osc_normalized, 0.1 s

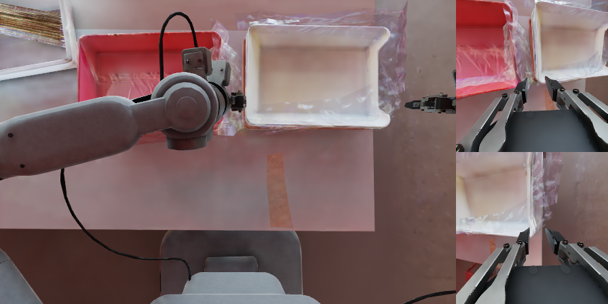R 440 -440 193, 15 23 -96, -1 -97 -23, 35. L 441 1 221, 19 -24 -95, -1 -97 25, 35. Camera 296 14 933, 4 0 -100, 0 -100 0

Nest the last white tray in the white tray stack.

[-0.069, -0.029, 0.001, 0.000, 0.005, -0.004, 0.29, -0.067, 0.024, 0.005, 0.003, 0.000, -0.006, 0.31]
